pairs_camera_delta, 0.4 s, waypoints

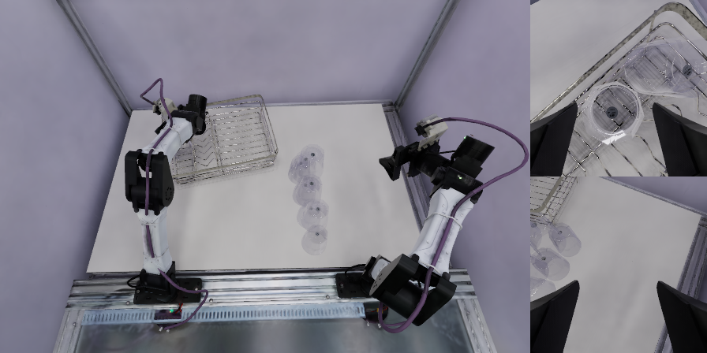R 363 -63 804, -42 -54 73, 89 -41 21, 90. L -323 -146 1058, -69 -6 72, 50 -76 41, 85. Camera 947, -2 -51 -86

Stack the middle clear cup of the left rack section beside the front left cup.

R: position x=+0 y=+0 z=+0 grip=+1 | L: position x=-1 y=+8 z=+10 rotation rx=-1.0 ry=+0.3 rz=+0.5 grip=-1
